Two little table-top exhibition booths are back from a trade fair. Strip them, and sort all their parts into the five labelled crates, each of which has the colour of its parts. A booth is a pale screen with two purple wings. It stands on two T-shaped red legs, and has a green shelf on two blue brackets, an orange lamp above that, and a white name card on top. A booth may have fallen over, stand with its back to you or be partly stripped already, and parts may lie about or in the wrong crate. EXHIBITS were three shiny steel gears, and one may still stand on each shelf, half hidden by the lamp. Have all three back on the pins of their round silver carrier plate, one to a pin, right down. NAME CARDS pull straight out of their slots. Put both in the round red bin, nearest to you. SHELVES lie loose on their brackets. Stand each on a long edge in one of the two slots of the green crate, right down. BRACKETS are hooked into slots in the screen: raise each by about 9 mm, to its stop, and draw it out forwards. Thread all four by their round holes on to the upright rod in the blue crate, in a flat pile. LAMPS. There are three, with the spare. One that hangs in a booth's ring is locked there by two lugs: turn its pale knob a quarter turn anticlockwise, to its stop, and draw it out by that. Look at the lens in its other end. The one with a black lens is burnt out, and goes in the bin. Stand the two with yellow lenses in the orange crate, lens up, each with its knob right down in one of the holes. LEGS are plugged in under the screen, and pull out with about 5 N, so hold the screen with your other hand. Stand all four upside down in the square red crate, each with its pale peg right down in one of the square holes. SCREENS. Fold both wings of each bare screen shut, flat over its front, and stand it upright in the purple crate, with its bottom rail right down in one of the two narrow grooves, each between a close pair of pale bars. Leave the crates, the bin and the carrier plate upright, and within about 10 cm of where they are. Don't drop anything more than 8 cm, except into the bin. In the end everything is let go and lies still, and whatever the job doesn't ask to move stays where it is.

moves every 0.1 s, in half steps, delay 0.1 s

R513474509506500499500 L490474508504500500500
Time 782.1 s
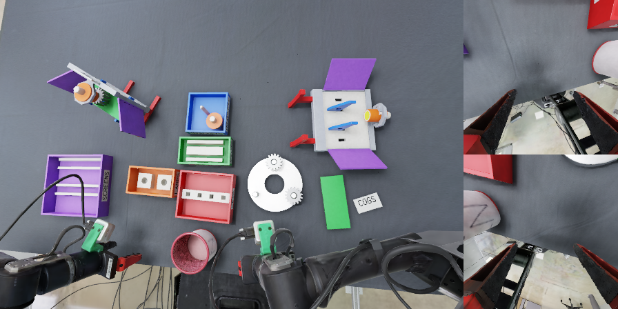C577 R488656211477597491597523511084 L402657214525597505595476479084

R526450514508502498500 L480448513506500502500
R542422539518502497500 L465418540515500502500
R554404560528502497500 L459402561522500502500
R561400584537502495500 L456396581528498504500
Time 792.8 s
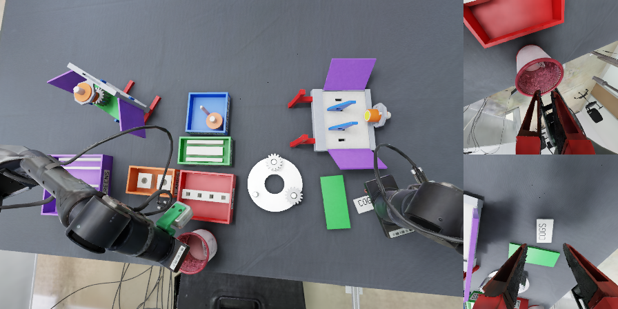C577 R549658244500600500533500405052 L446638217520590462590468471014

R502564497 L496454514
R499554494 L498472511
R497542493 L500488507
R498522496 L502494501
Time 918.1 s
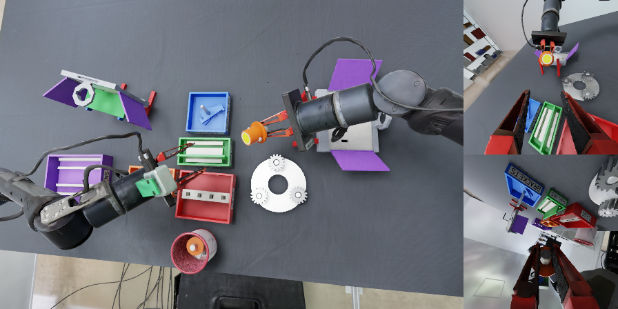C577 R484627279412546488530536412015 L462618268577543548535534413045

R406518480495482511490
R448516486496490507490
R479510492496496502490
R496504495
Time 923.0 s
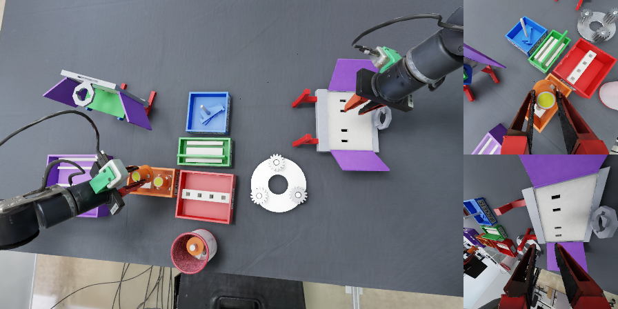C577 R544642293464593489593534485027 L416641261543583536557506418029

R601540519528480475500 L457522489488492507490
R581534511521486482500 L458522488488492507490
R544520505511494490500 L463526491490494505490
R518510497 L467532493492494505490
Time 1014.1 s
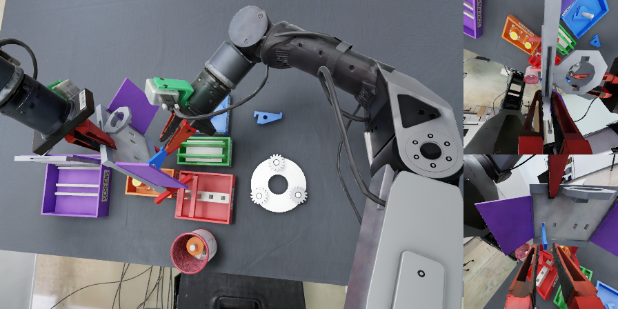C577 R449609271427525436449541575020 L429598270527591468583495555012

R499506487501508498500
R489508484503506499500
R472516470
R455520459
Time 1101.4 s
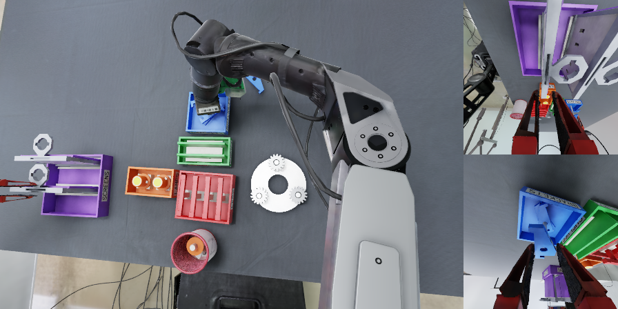C577 R452649303467594494520501402032 L360627252527596502500498600018

R496512495
R495516497
R500500500
R500500500
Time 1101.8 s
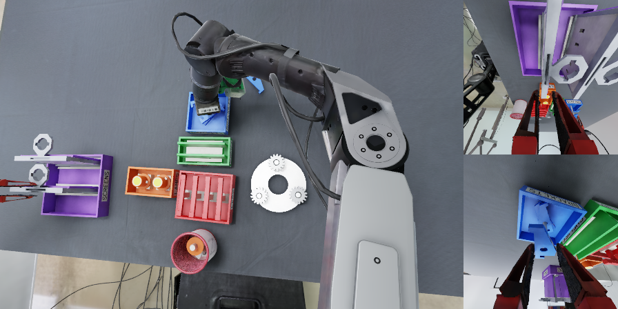C577 R452649304467594494521501402032 L360627252527596502500498600018

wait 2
R503494499
R503484499
R502484494
R500486488
R500492488
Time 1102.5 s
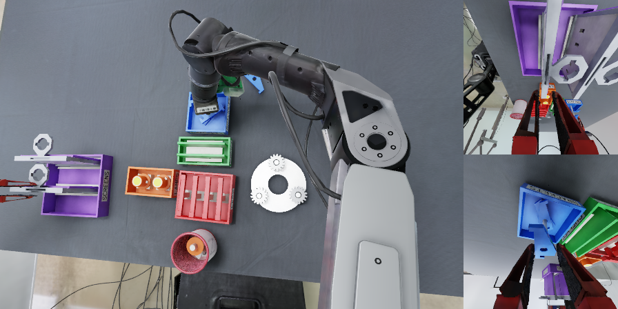C577 R451646302466594493521500402032 L360627252527596502500498600018

R505498496
R502506501
R497512501
R497510498
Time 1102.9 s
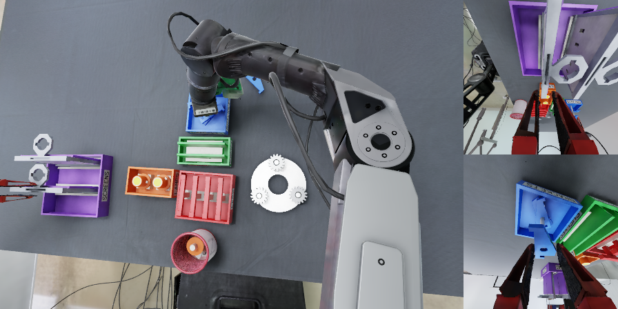C577 R451646302466594494521501402032 L360627252527596502500498600018

R499506497
R498504496
R498504496
R498504496
R498504496
R498502496
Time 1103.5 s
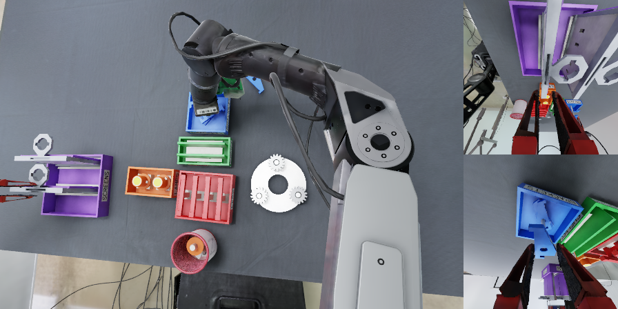C577 R452647302466594494520501402032 L360627252527596502500498600018

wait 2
R498502499
R496504500
R496504500
R496504500500498500500
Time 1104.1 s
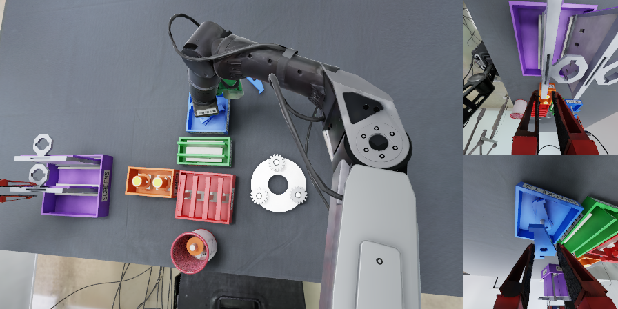C577 R451648302467594493521500402032 L360627252527596502500498600018

R498504499
R500504500
R502506501
R500510500
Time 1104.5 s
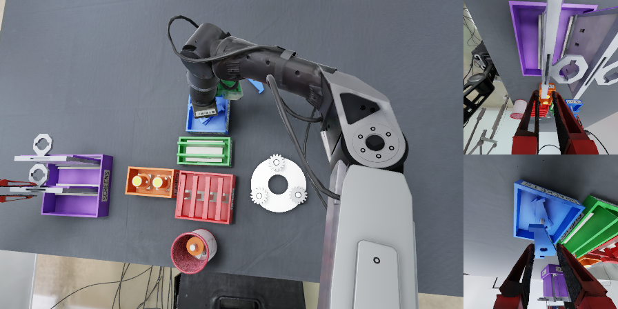C577 R451648302467594493521500402032 L360627252527596502500498600018

R501508503
R499508502
R499510502
R500510500
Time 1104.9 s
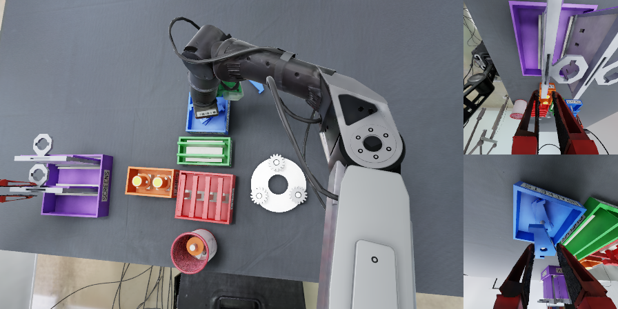C577 R451650302467594493521501402032 L360627252527596502500498600018

R498510499
R498510499
R498510499
R498506499
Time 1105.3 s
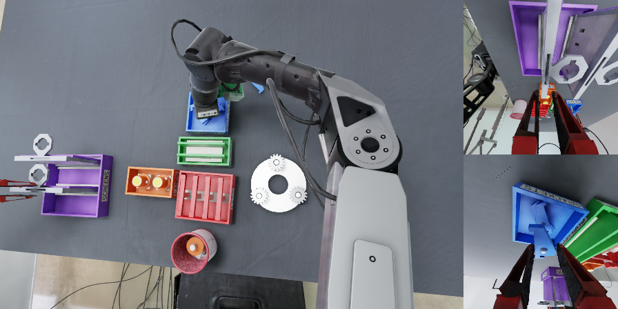C577 R451652302467594493521501402032 L360627252527596502500498600018

hold
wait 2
R498526499
R500550500
R499564497
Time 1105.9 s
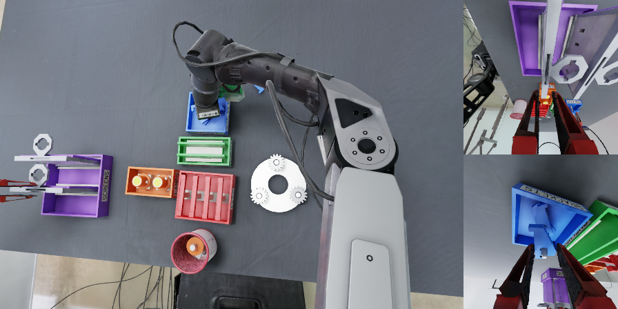C577 R451656302467594494522501402032 L360627252527596502500498600018

R498566496
R497540498
R498516496
hold
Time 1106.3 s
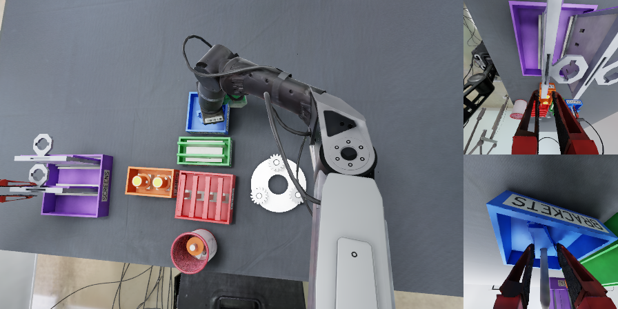C577 R451664302467594493521501402032 L360627252527596502500498600018

hold
hold
R500502500500500500514
R500502500500500500507
hold
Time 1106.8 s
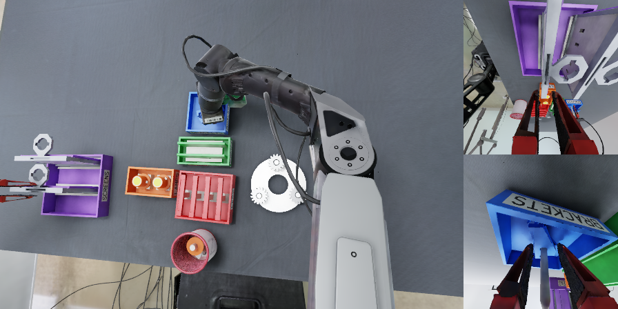C577 R450664302466594493522500402040 L360627252527596502500498600018

hold
hold
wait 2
R513472506
R523446508503498499500
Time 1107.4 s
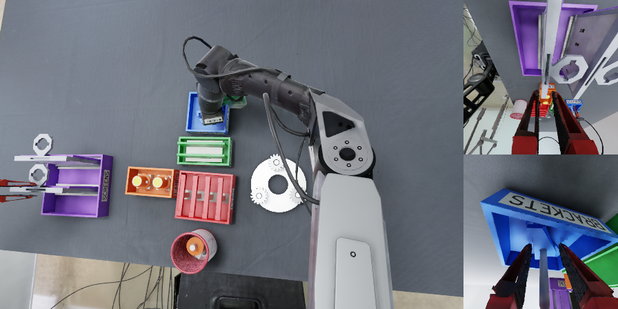C577 R450663301466594493522500403039 L360627252527596502500498600018

R539442517512472496500
R555450533524450492500
R556466538528440489509
R556476538531432489509
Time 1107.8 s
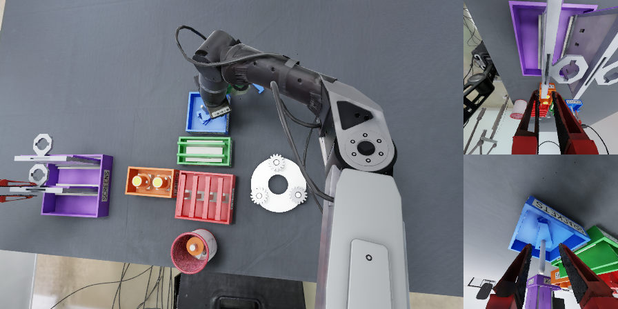C577 R458655305472596495553511416042 L360627252527596502500498600018

R553484536530430490505
R553488536528432489500
R555492537529432488500
R553494536531432489500
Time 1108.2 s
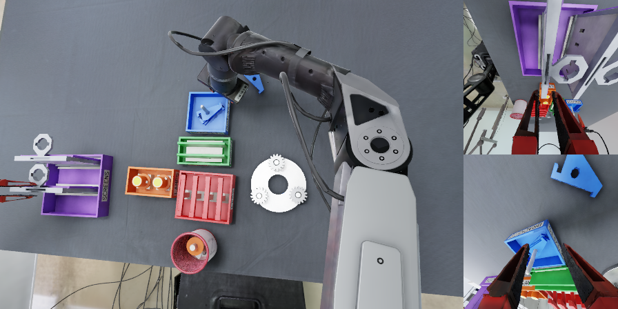C577 R468654313480598505592520467047 L360627252527596502500498600018

R554500534530432490500
R553506532530430490500
R553510532530430490500
R553510532530430490500
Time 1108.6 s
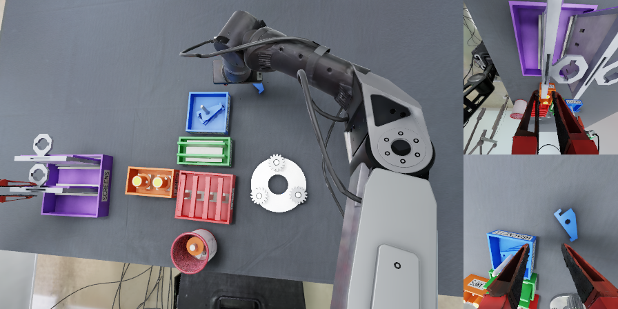C577 R476654320481597516597516518047 L360627252527596502500498600018

R554514530528436489500
R553516529525440490500
R544516521519452493500
R534514514514466497500
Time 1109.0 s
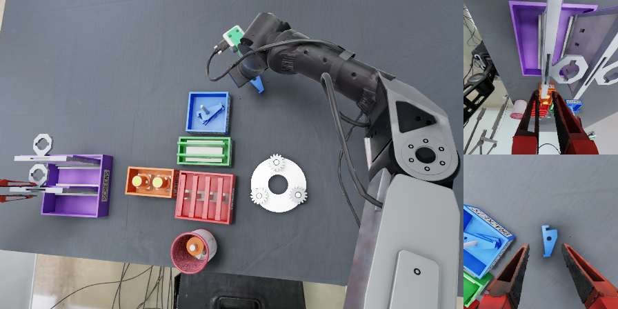C577 R483656325478594525578502562047 L360627252527596502500498600018

R523508508507484497500
R513504501
R504502500
hold
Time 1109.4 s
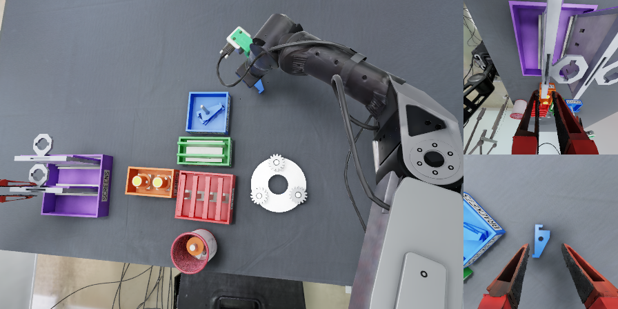C577 R486657327477594526574499568047 L360627252527596502500498600018

hold
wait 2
R492508497
R486516496
R482540503
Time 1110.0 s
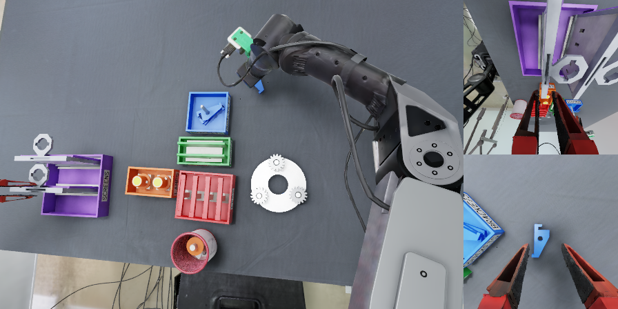C577 R487659327478594526574499567047 L360627252527596502500498600018

R477556509
R474556507
R472546503
R478524500
